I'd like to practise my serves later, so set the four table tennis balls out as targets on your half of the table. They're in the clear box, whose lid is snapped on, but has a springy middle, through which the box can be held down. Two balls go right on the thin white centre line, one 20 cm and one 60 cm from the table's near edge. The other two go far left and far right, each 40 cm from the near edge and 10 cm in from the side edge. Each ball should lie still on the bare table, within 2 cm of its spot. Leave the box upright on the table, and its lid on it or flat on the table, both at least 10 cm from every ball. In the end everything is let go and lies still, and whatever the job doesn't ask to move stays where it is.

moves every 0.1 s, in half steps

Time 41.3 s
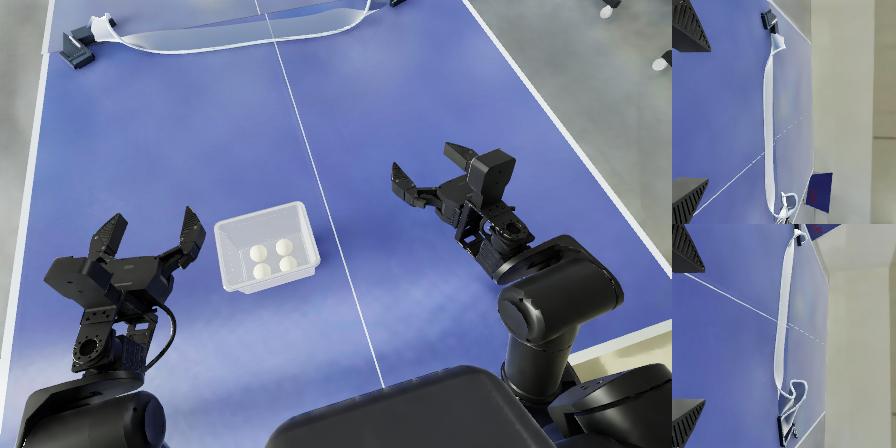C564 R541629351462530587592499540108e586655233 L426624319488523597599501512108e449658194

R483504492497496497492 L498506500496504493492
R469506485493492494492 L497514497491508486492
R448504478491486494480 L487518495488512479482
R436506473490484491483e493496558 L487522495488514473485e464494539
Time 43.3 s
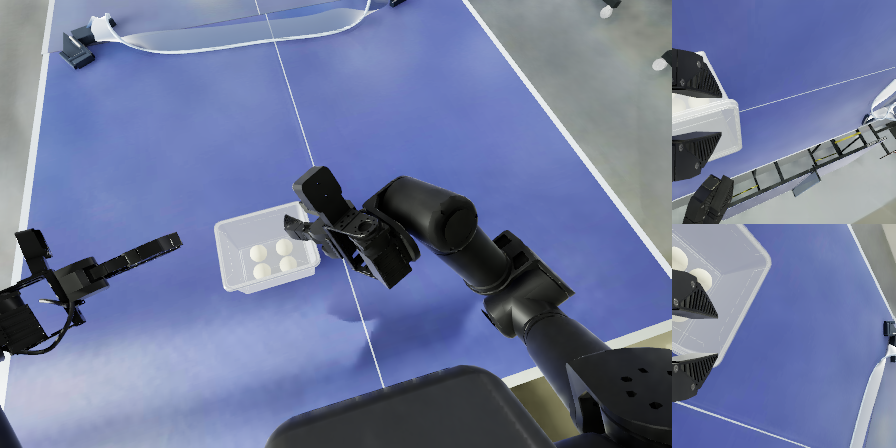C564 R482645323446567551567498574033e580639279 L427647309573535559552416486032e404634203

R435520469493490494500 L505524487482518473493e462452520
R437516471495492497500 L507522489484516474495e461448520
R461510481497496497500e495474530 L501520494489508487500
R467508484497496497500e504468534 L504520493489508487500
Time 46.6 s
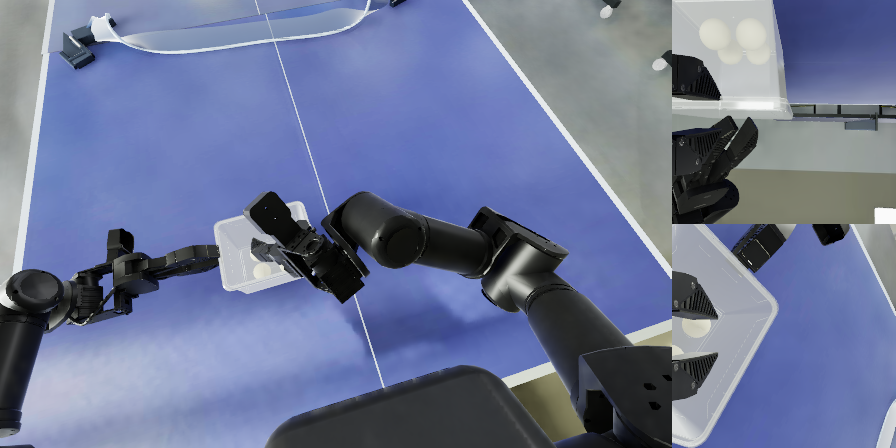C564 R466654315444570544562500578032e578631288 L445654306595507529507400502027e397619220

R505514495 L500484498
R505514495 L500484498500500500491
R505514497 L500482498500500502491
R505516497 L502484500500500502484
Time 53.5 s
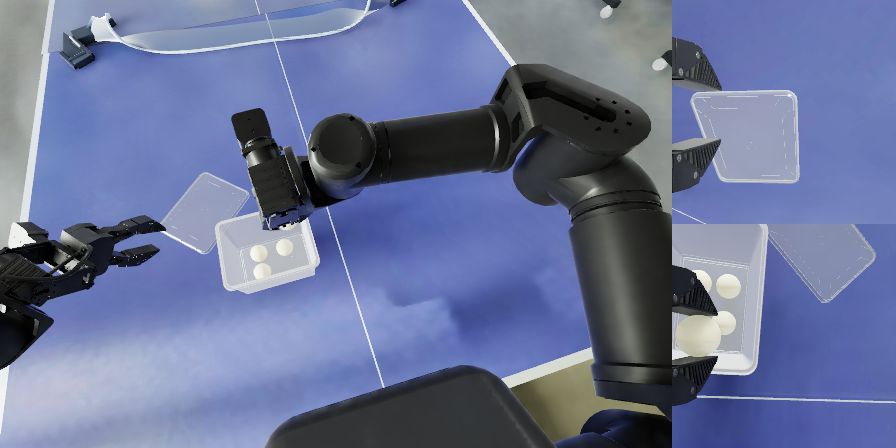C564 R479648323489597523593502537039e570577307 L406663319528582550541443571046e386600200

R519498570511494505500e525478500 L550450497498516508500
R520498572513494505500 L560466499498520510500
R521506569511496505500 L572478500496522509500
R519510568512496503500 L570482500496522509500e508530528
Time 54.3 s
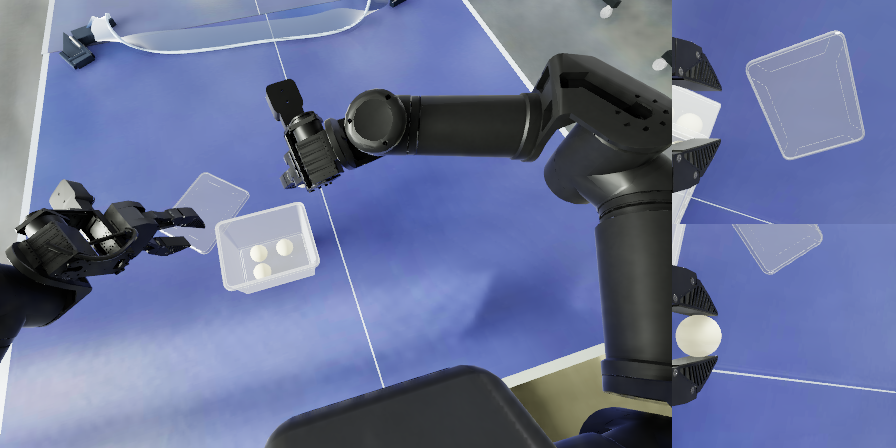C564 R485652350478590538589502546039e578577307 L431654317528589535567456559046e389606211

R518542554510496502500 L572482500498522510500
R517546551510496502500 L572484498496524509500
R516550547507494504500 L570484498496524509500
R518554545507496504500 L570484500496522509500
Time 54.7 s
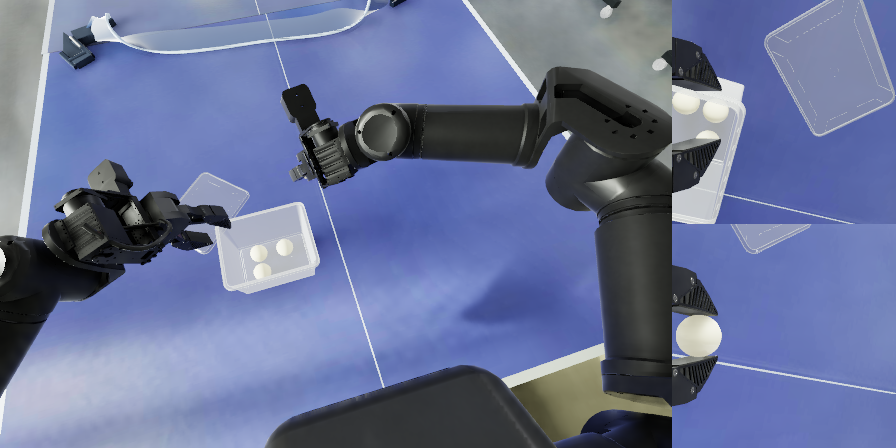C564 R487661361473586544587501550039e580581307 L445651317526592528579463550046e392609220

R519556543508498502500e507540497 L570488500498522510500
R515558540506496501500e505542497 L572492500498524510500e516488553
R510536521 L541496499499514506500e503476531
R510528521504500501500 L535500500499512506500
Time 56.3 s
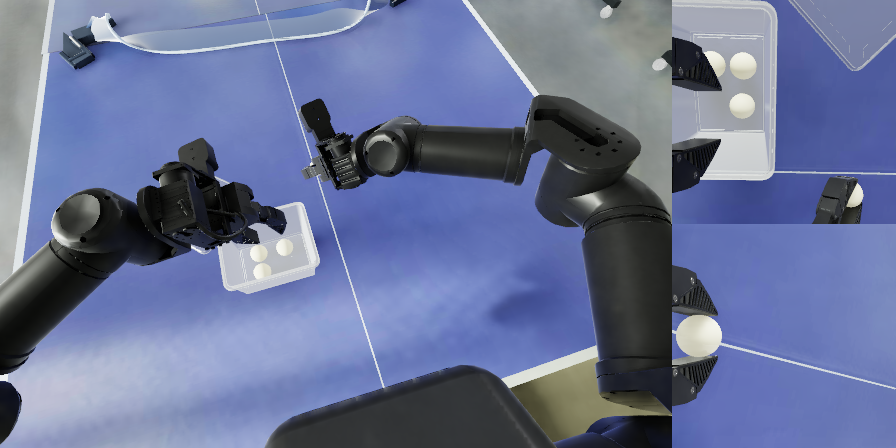C564 R491674372470582549585500553039e581589306 L469652316521597516593475528046e398601239

Le499486504
Le499486504
hold
hold
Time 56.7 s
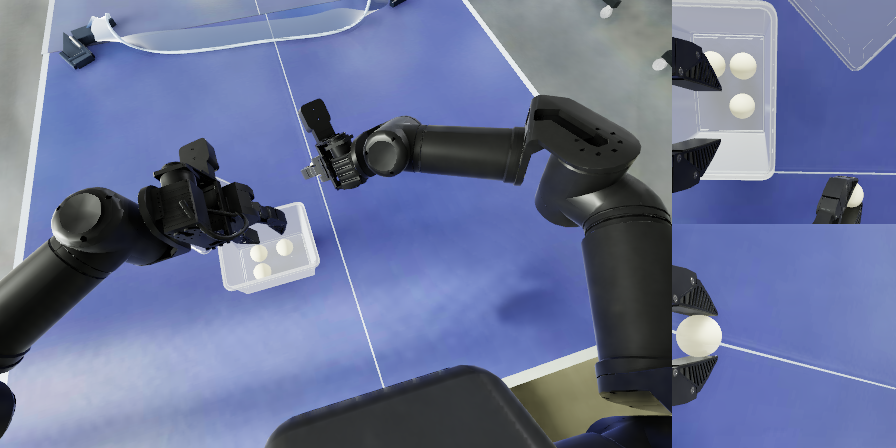C564 R491674372470582549585500553039e581590306 L469652316520597516593476528046e398599240

hold
R500522498 L503518503501502504500
R501546496 L505534503503500507500
R504554493 L512554501504500509500
R503544495 L513566499506500512500
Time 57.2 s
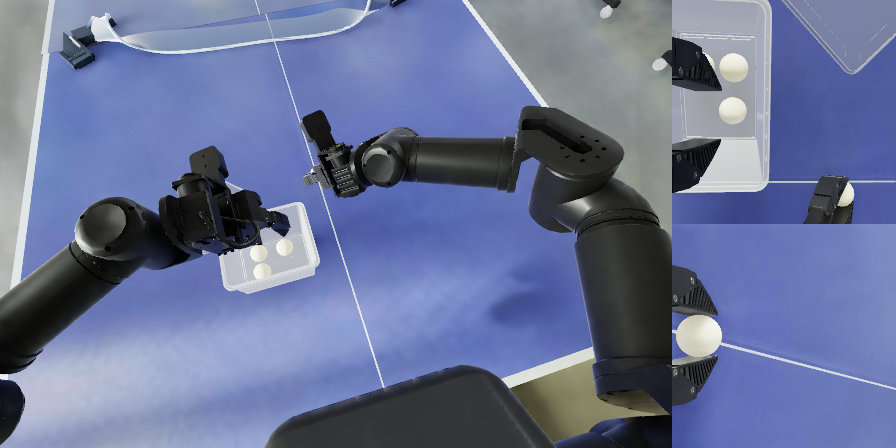C564 R491682372470582549585500553039e580593306 L469659317514597520594481528046e399602240

R500528498 L517570498504500511500e510512509
R500520498 L517570498504498509500e512510511
R500510500500500500514 L512568503504500509500
R502504500500500500509 L511570505
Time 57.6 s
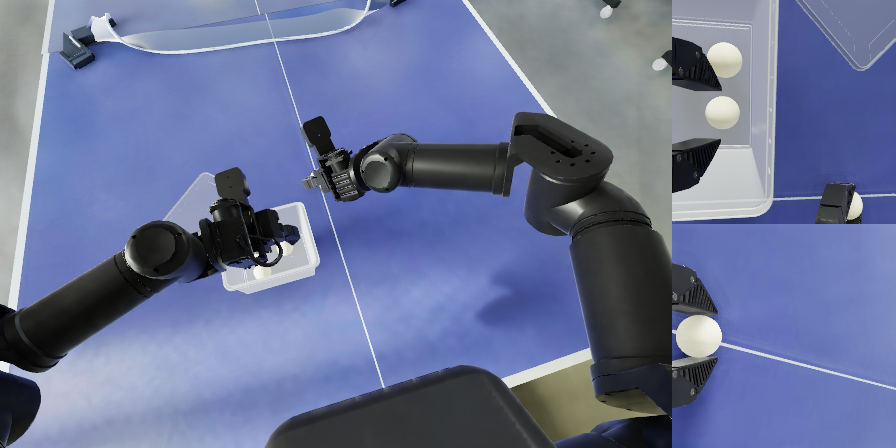C564 R491685372470582549585500553044e579595306 L472673318508597524595485528046e402605242

R502502500500500500514 L508566510
R502498500500500500509 L504562511
R505482497500500500509 L504546507
R506466493500500500505 L503534503
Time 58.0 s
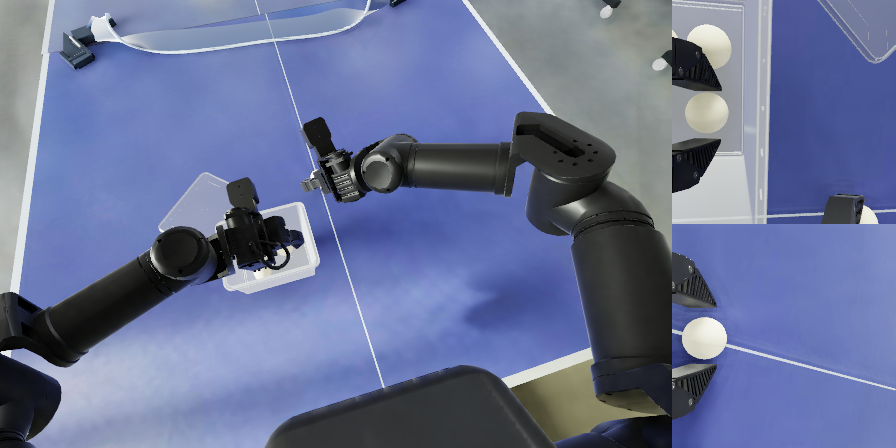C564 R491684370470582548585500553056e580594306 L473683320508597523595486529046e404609244

R508440492 L503518503500500502488
R509426486e537482498 L502508499500500502488
R506442491e530490497 L502502499500500500491
R500446484497502503500
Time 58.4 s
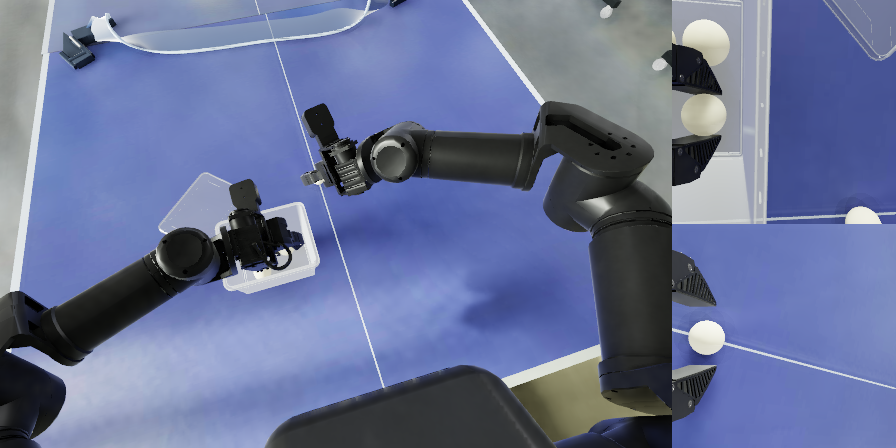C564 R493673367470583548585500553057e585590306 L473685320507597523595486529039e405609244

R501444469493502503500
R491430469493502504500 L497478493
R489438467491502504500 L497454487500500500506
R486450470491502504500 L496432491
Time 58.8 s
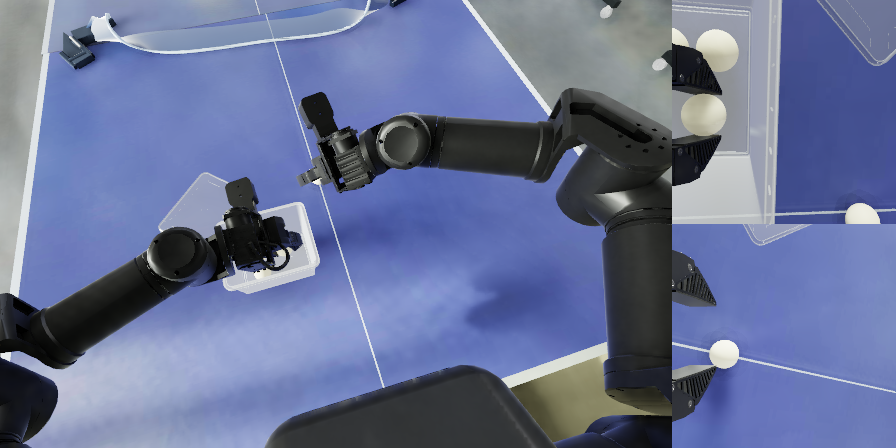C564 R491663360469585542586505551057e588587306 L472679318507597522595486529039e403607243

R489460475491502502500 L496426491
R491464475491502502500 L496428491
R489466475493502503495e500500500 L496428491e486458499
R488470473493502503495e500502500 L496426493501498502500e487452501
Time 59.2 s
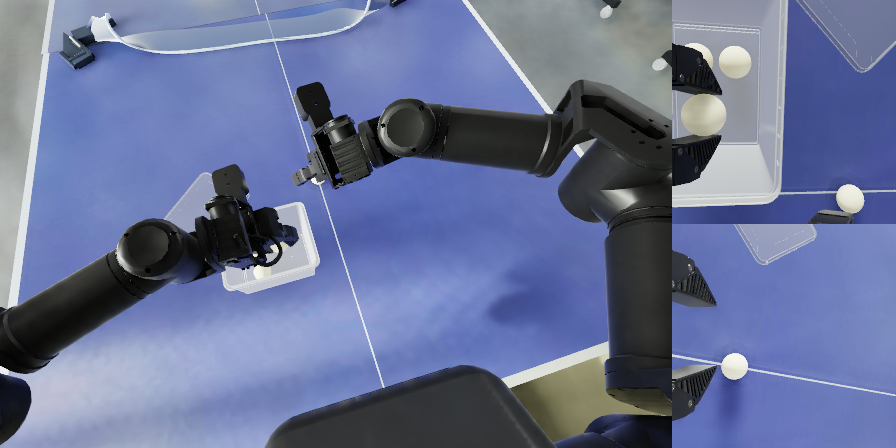C564 R489656354469587537586510549056e588585306 L472665315507597522595486529039e400601242

R487476468489502504500 L493424494
R492484482493500503500 L499452496
R490480479493502503500 L487454495
R488478464489502502500 L475444486501498502500e481456483
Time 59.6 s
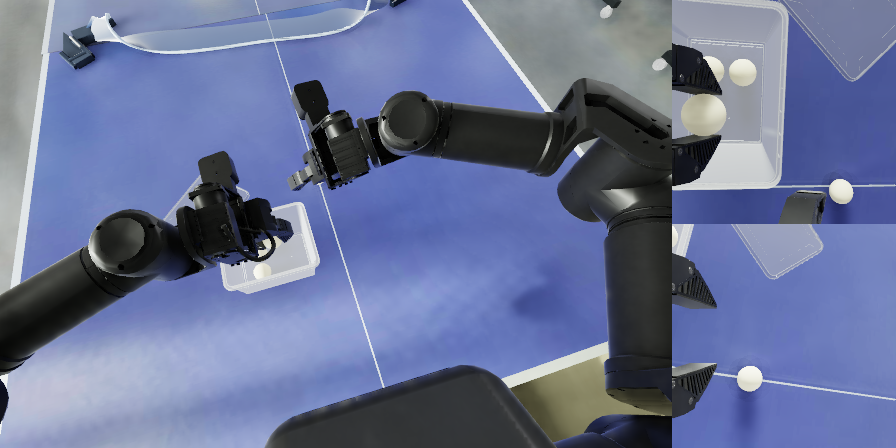C564 R488654348468590531587514547053e587584306 L470654313506597522594487530039e398595241

R485476468491502502500 L476440490e481450483
R482478461489502504500 L460464489
R479480448485504505500 L441484482501498502500
R478484444483504504500 L431496480
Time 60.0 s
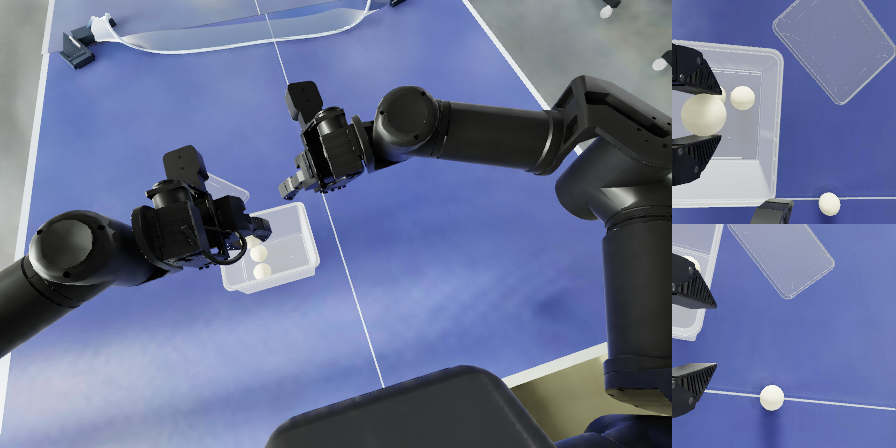C564 R484650339467592523588521543053e586584306 L460648310504597524594488531039e393589233

R479492442483502504500 L435502481
R479498442483504504500e494522499 L432510482500496502500
R479500440483504504500e492526498 L432512482501494504500
R476502437480502506500 L435516481
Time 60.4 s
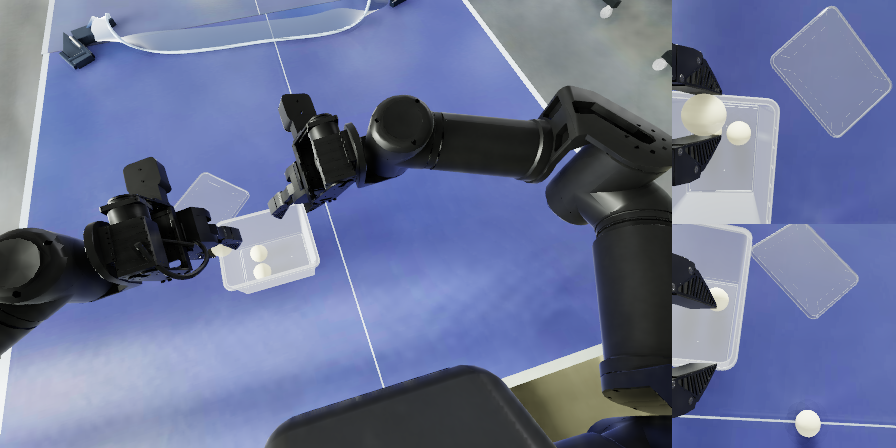C564 R480650327465593511588529537053e585587306 L446649306502597525594489533039e388588223

R477500439481502504500 L435518479500498502500
R479500440483504504500 L433518480500494502500
R479502440483504504500 L433518480500494502500
R482504438481504504500e491534496 L433520480499496504500
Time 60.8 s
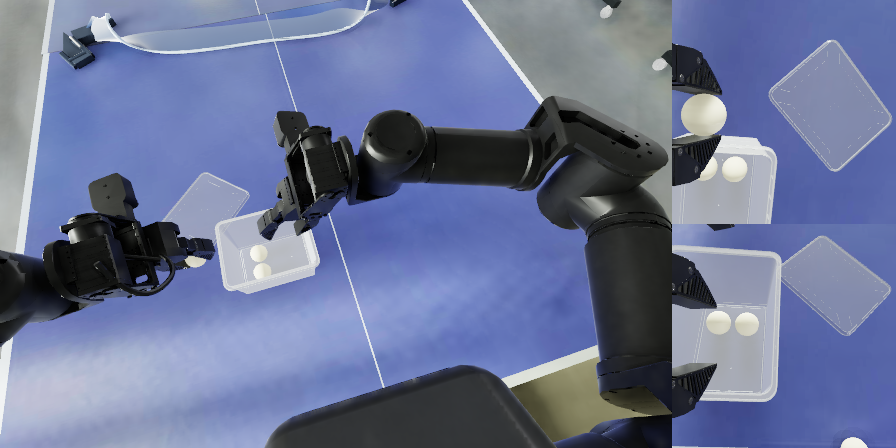C564 R476651315462593500588536530053e584591306 L433653302500597525593490536039e386588213

R479502440481504504500e489540495 L433518480501496504500
R486500462487502503500 L433518478
R495498487 L431518478500496502500
L431518480499494504500
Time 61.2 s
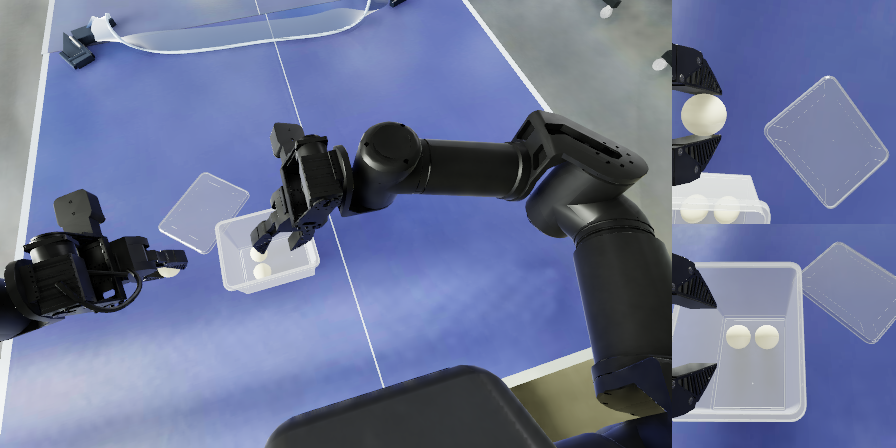C564 R474651308461592494588539526053e582595305 L419656298498597526592492538039e385588204

L433518480499494504500
L433520478
L431520478500496502500
Re499512498 L431518480499494504500
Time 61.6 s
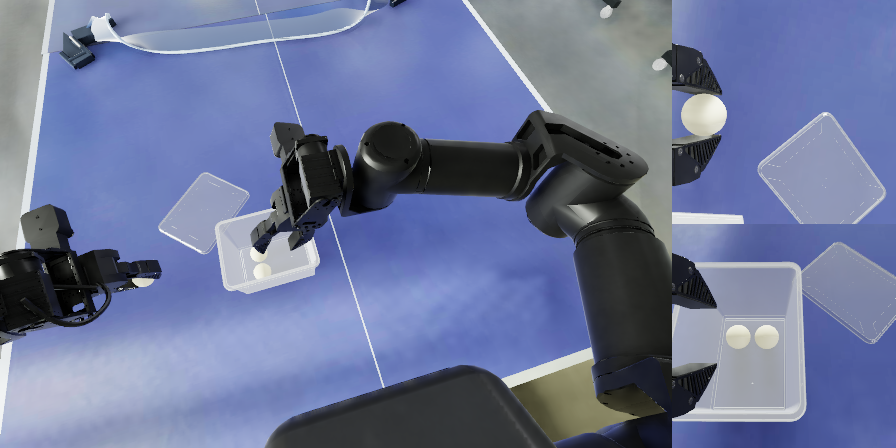C564 R474651308461592494588539526053e582595305 L406659294495597526591494541039e385587197

Re499514498 L433518478499494504500
L433518478
L431518478500496502500
L429518479499494504500
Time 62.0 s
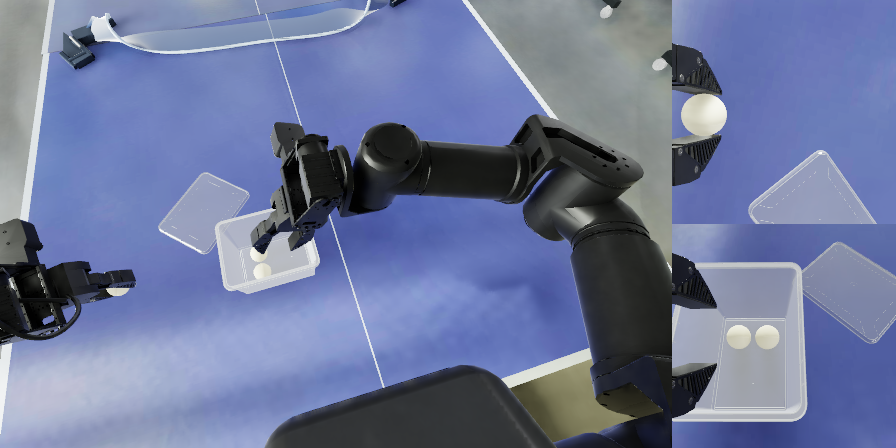C564 R474651308461592494588539526053e582597305 L392663290492596526590495544039e385587193

L431518478499494504500
L434518476
L432518476500496502500
L431518478500494502500
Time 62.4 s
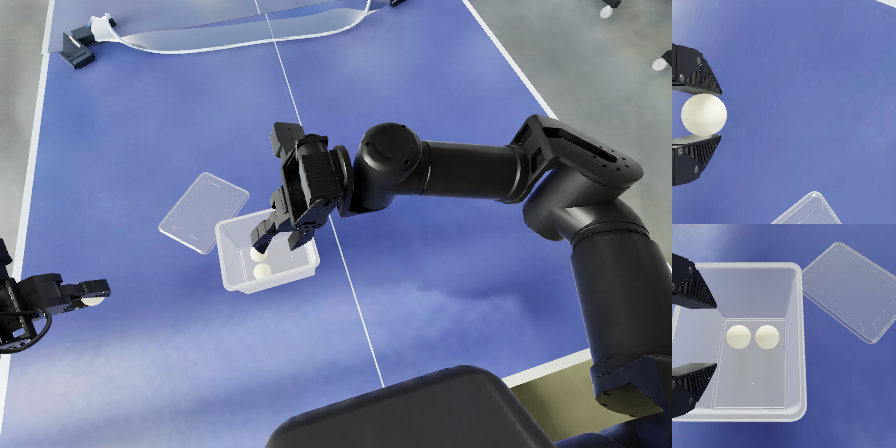C564 R474651308461592494588539526053e582597305 L378666286490596526589497546039e385587190

L431518478500494502500
L432518476499496504500
L432518476499496504500
L434518476500494502500
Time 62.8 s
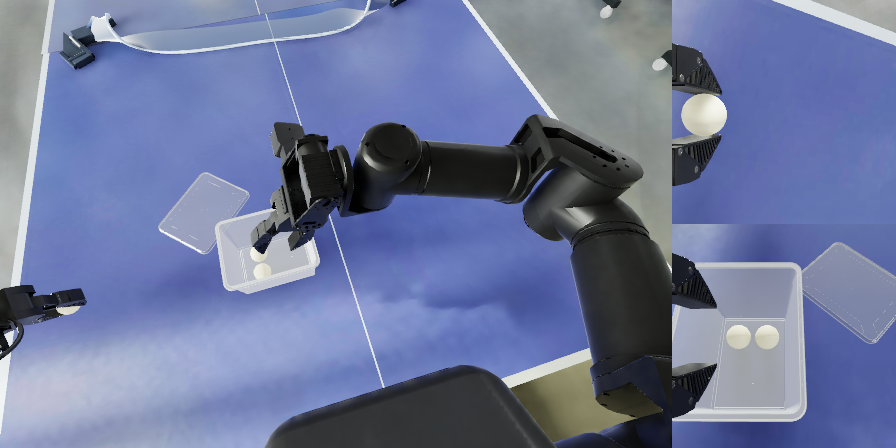C564 R474651308461592494588539526053e582597305 L365669283487596527587498549039e386586188

L432518476500494502500
L438518477
L449516480500496502500
L460512487
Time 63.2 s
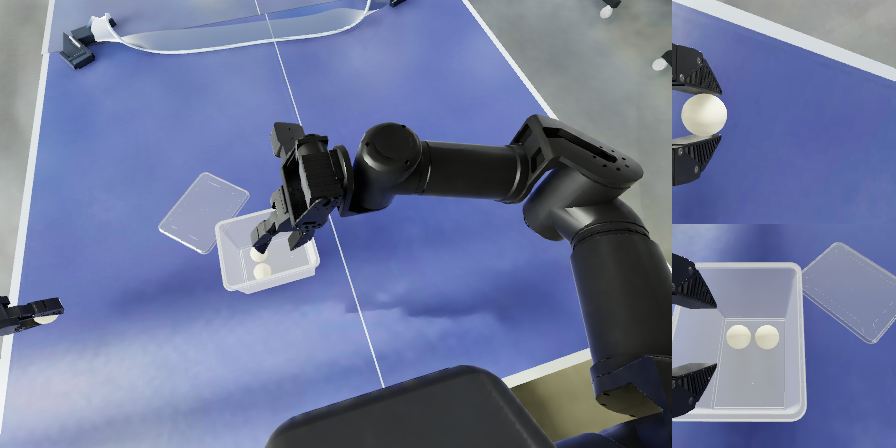C564 R474651308461592494588539526053e582597305 L353672279485595527586499551039e386587188

L477508493
L481506494
L483508494498498501500
L479508491
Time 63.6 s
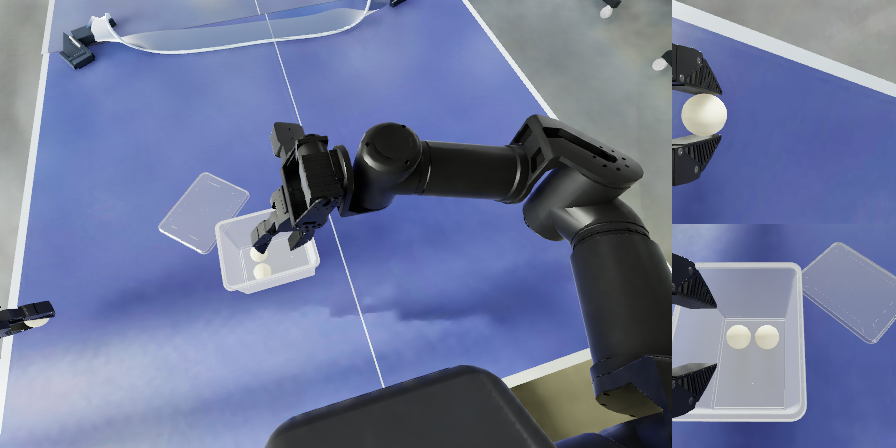C564 R474651308461592494588539526053e582597305 L348674277484595526585500552039e385587189

L485506494
L487504495
Re499510498 L489506495
Re499510498 L487506495
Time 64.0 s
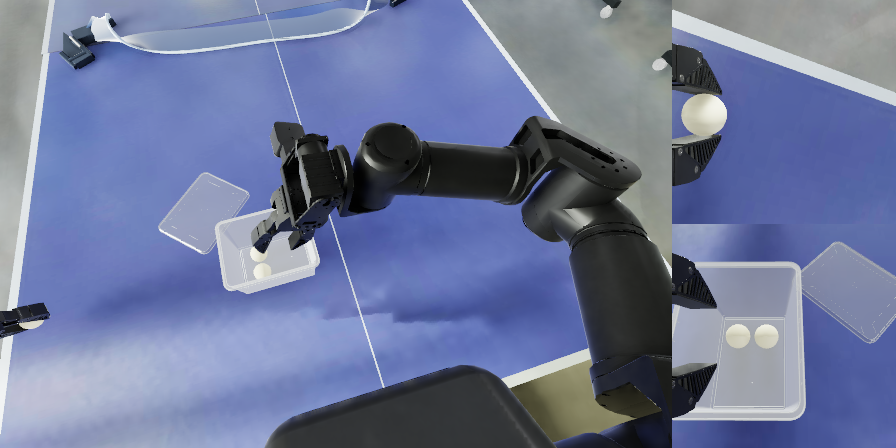C564 R474651308461592494588539526053e582597305 L345674276484595526585500553039e385587189

L487506495500498500500
L493504496
hold
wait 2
R494514499 L498524500
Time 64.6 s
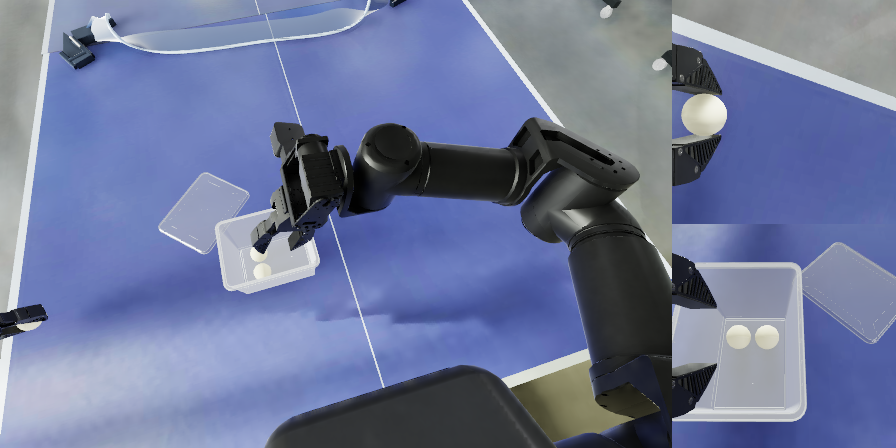C564 R473651308461592494588539526053e582598305 L344675276484595526585500553039e385587190

R490528498 L499548498
R483548492496498499500 L503552495
R479558493494498499500 L503542497
R479564493494498499500 L502528500
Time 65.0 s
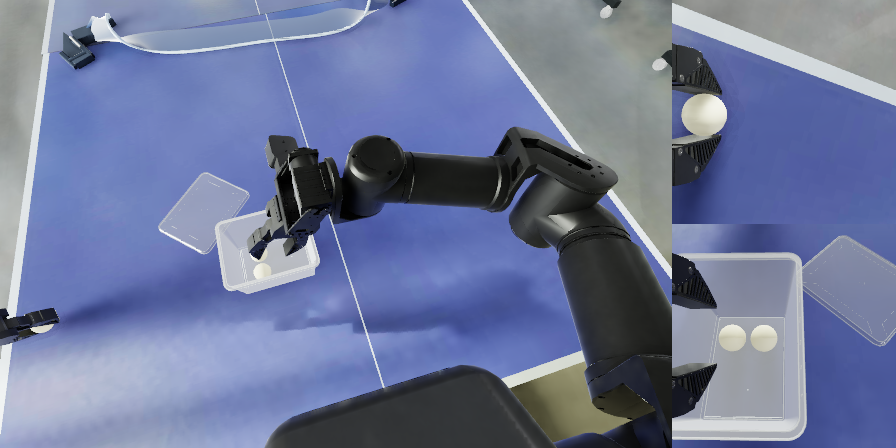C564 R470660308461592492588540526053e578602304 L344684276484595526585500553039e385588191

R479562493 L502520499
R479562491494498499500e474538488 L502510500500502500514
R478562489494498499500e472538487 L502508499498502500508
R476560490 L502504499498500500514
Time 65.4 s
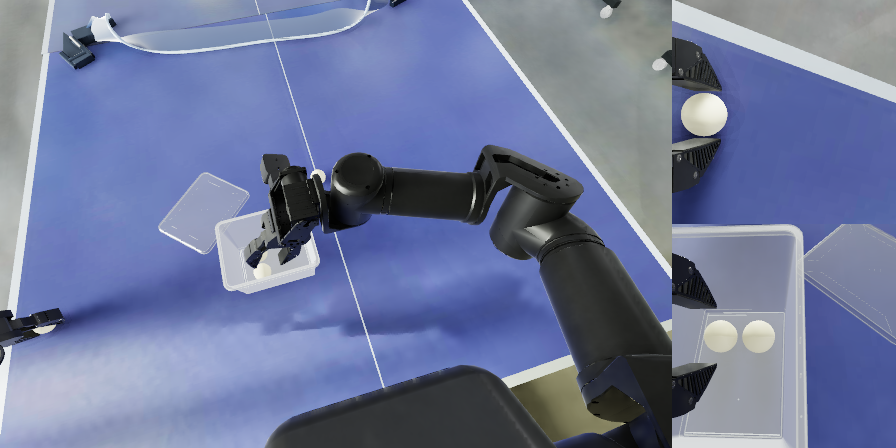C564 R465672307461592490588540526053e573608302 L344686276484595526585500553047e385589191

R478558491 L502498500500500500509
R482556490 L502482499500500500509
R482552490 L503466497500500500505
R487536493 L507442497
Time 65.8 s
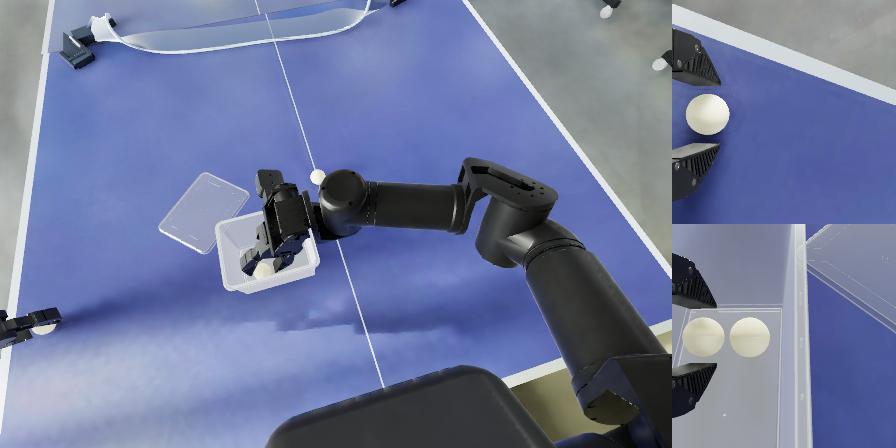C564 R461682306461591489588540526053e568612300 L344681274484595525585500553056e385588189

R493524494 L513430497
R495516497 L510438500
R497510495498500500482 L529448507502504500500
R500504498498500500482 L549452509
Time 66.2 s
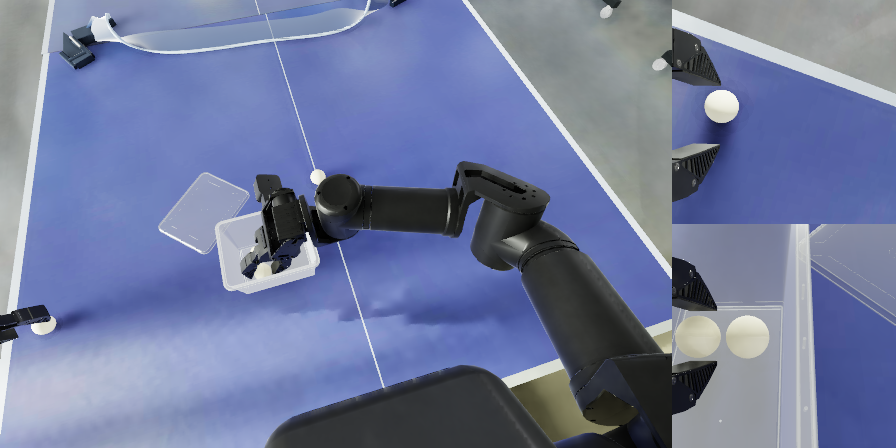C564 R460684305461592489588540526045e567613300 L349670274484595526585500553057e386586186

R500502500500500500487 L539466511
R500500498500500500495 L540480511500506500500
L556486513498506500500
R510478502 L571486521500508500500
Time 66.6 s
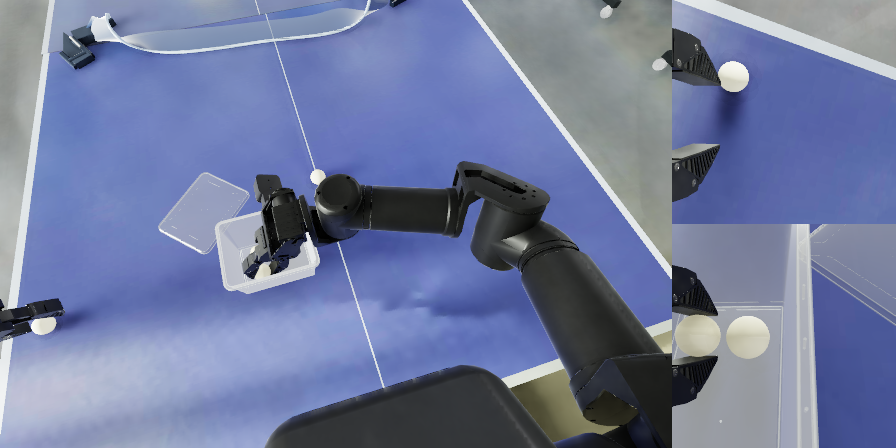C564 R460684304462592488588540526039e567612300 L360666277485595526586500550057e386585184

R521456505 L569486520500506498500
R524436514501502502507 L560488516500504498500
R523428516 L548490515500504500500
R524428514502502500500 L546492513500506500500
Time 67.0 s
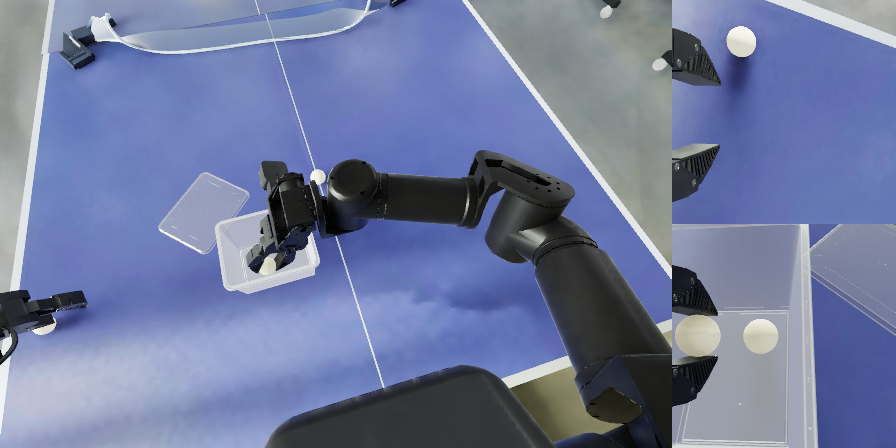C564 R465672306462592488588540525039e572609302 L371664280487596526588499548057e386585184

R520428513504504499500e519488505 L544492512
R518428510504504499500e516488504 L546492513
R515426506504504499500 L546492513500504500500
R512450509 L533496510
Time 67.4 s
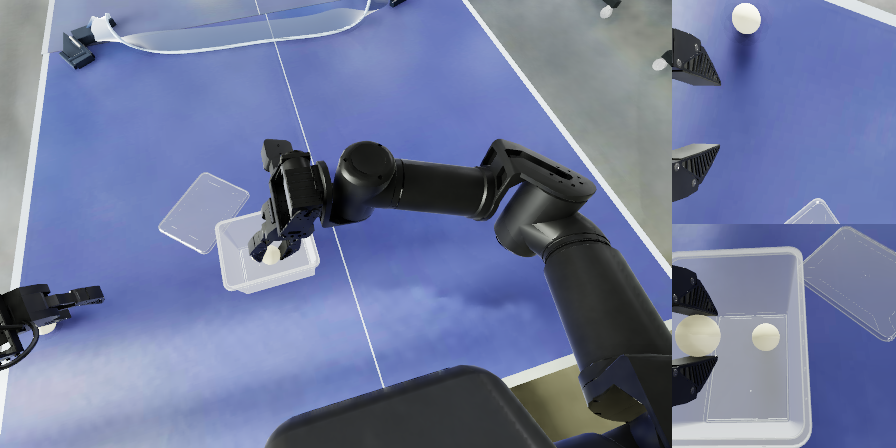C564 R469659307463593492589538524039e576605303 L379662282488596527589498546057e386585184

R514450509504504501500 L535496510500504500500
R530444511502506499500 L544492512500504500500
R530438513 L550492514500506498500
R543456520502502500500 L556492515500506498500
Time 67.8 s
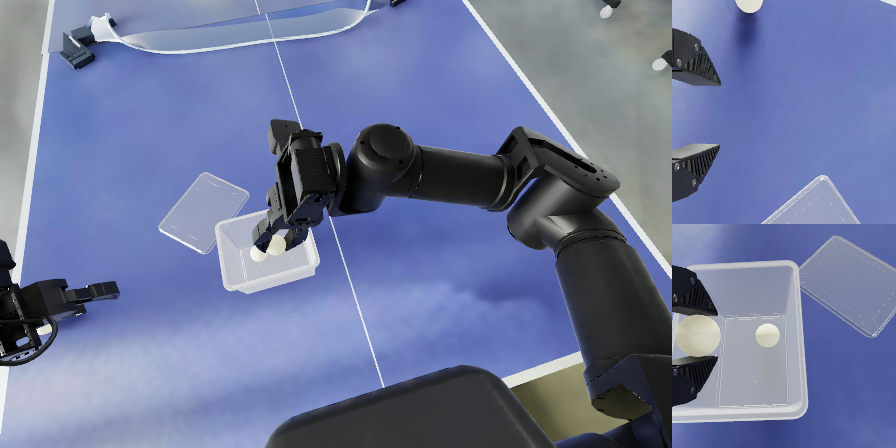C564 R474649309464593494590537522039e580602304 L387661284489596527589498545057e386586186

R558472524e555470501 L564490517498506500500
R541484518e541474501 L544494512
R543496518504504499500 L544492512500506500500
R558504516 L556488515
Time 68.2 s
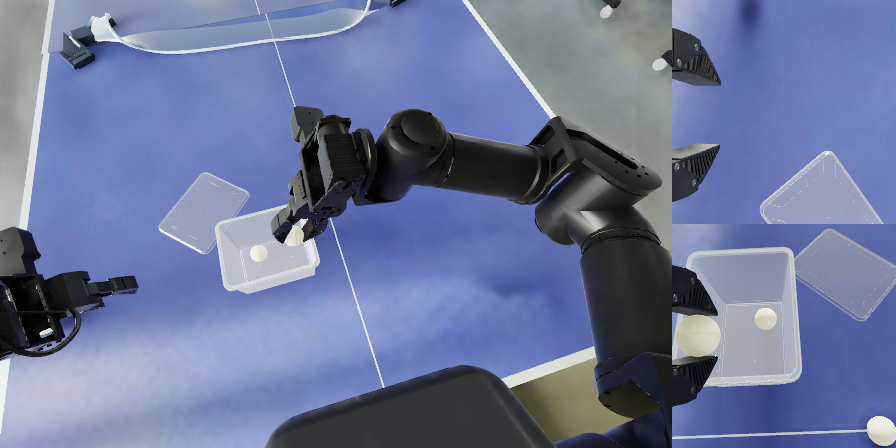C564 R484646312464593495591536522039e589598303 L397659287490596526591498542057e385586189

R573508523503506497500 L575488522500508498500
R571510523505508495500 L574488519500508498500
R569510522505508495500 L570488518500506498496
R571512523505510495500 L572486519500506498500
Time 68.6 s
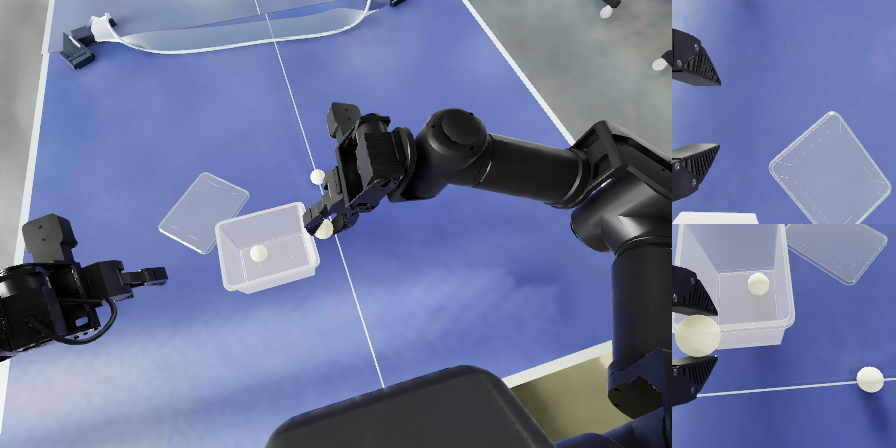C564 R498648317467594500593533518039e601597300 L412657291492596527592496539055e385587194

R571512523505510495500 L572486519500506500500
R569512520505510495500 L572486519500508500500
R569510522507510496500 L571486521500508498500e501522541
R569510522505508495500 L569486520502506499500e502526544
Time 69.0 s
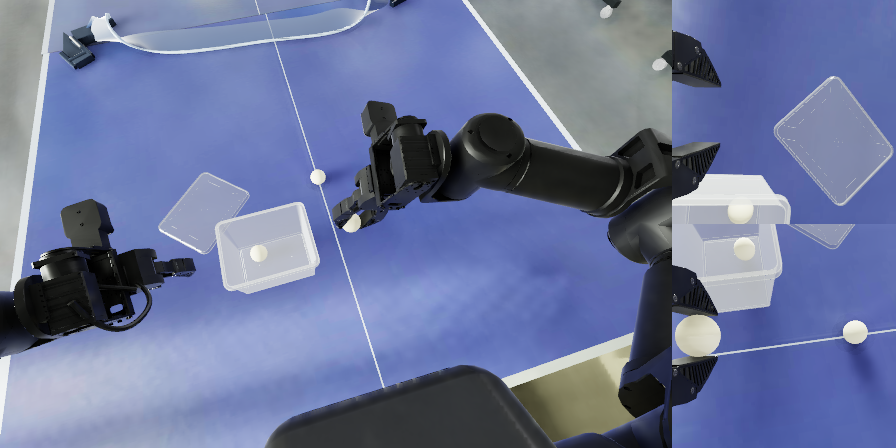C564 R512650322471595507595528513039e611595295 L425654295494596527593496536054e385589203

R569510520505508495500 L574488517500506498500
R569510522505510495500 L574488517500506498500
R571512521505510495500 L572486519500506498500
R571512523507510496500 L570486516500506498500
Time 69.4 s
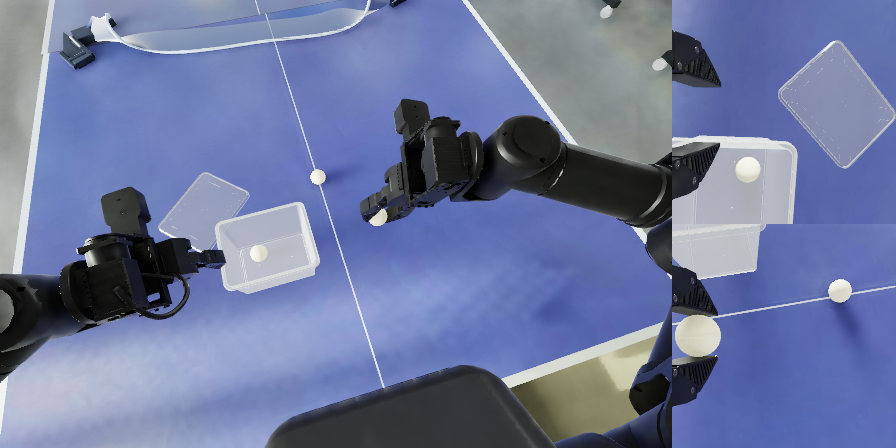C564 R526653326475596513597524508039e621593289 L440652298496596527594495533053e387593213

R569512520505508495500 L572490519500508498500
R569510520505508497500 L572494519500508500500
R565510519505510497500 L566498517
R556508515505508495500 L556500513500504498500e514490546
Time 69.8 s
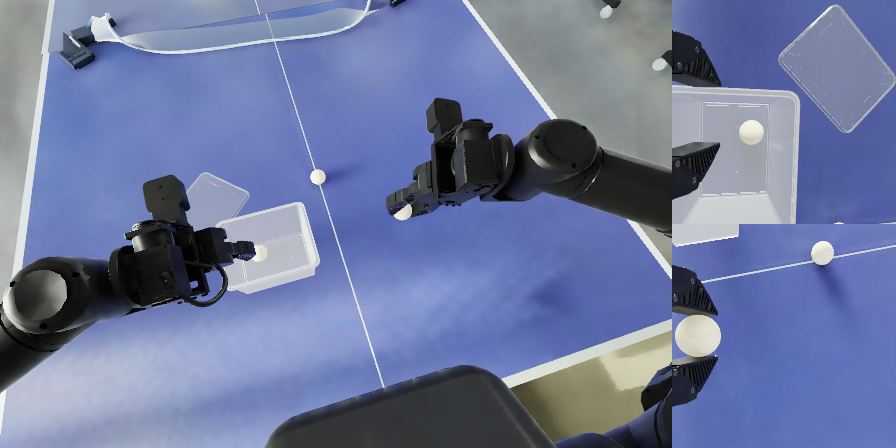C564 R540655331478596518598521503039e628590282 L453651302498596527595494529053e390595224

R542506512503506497500 L545502510e510482535
R523504505 L521500505
R521504505 L521500505500504500500
R523504505502502499500 L523502505
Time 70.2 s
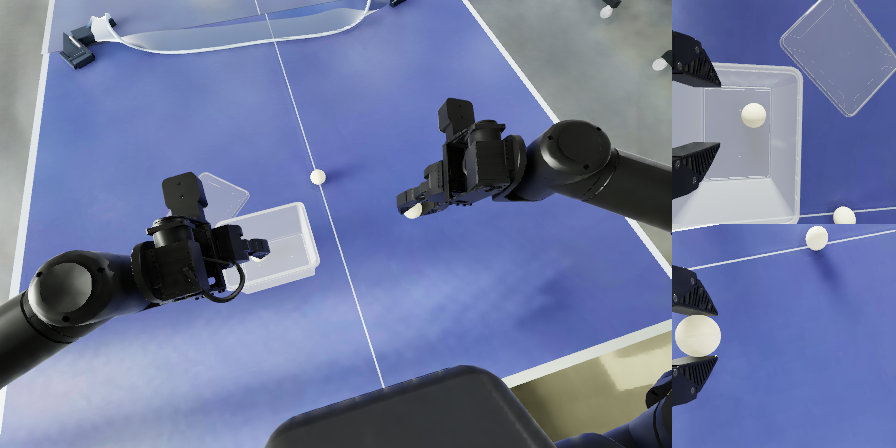C564 R545656332480596519598520502039e631589280 L459651303499596527596493528053e391593229

R525504508 L523502507e508482520
R518504504502502499500 L518502504500502502500e504476517
R516504504 L514500503
R516504504500504500500 L516500504
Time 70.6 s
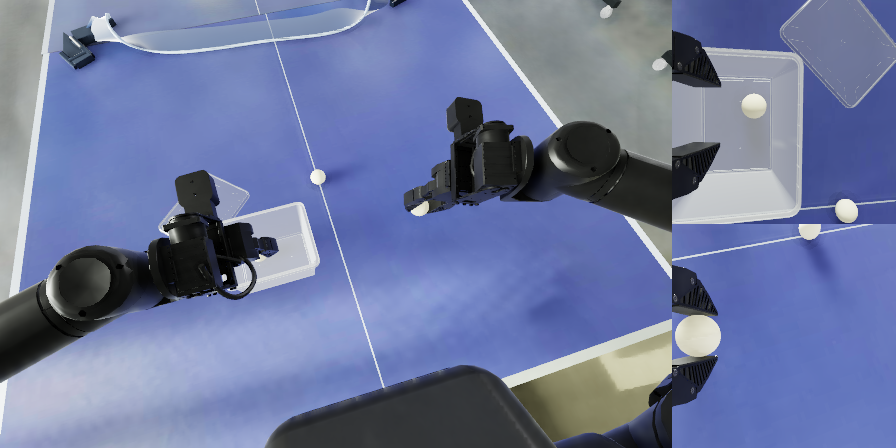C564 R548656333481596521598519501039e632588278 L462652304499596527596494527053e392591232

R516504504 L516502504502502500500
R518504504 L514502503e504480511
R512504501 L510502500e502474509
R506504499 L504498501
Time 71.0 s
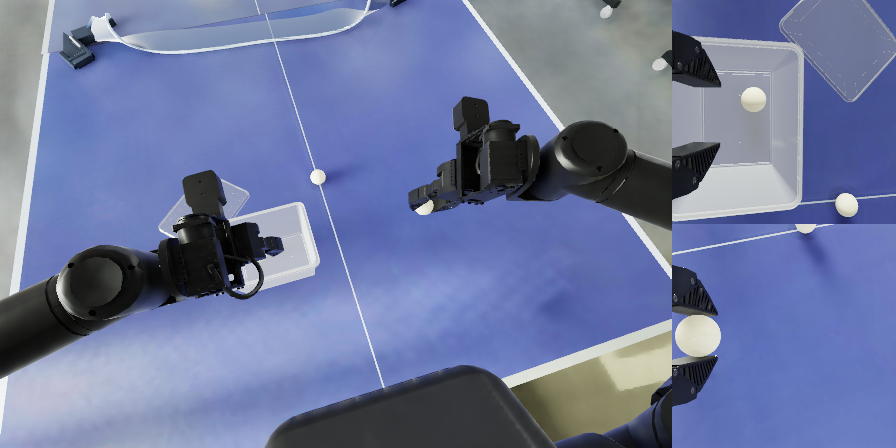C564 R551656334481596522598519499039e633587276 L464653305499596528596494527053e393588234

hold
hold
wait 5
R527504508503504497500 L497516505498500508500
R555508519505508495500 L495532513496500516500
